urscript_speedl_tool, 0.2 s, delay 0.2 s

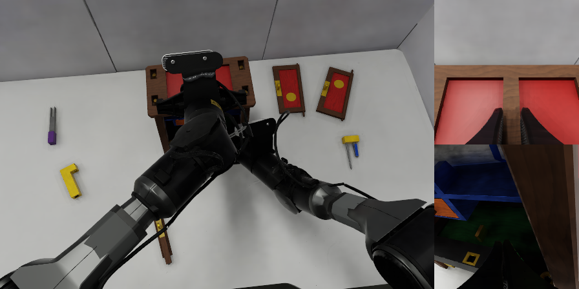R 21 669 296, -58 41 70, 81 35 46, 0. L -29 510 318, -9 63 77, 99 -1 12, 14. Camera 760, 0 93 37, 100 -1 0

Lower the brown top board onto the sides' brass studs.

speedl(in_tool([0.000, 0.000, 0.000, 0.00, 0.00, 0.00]), a=5) # right
rq_move(255) # right
speedl(in_tool([-0.007, -0.002, 0.008, 0.00, 0.00, 0.00]), a=5) # left
rq_move(255) # left
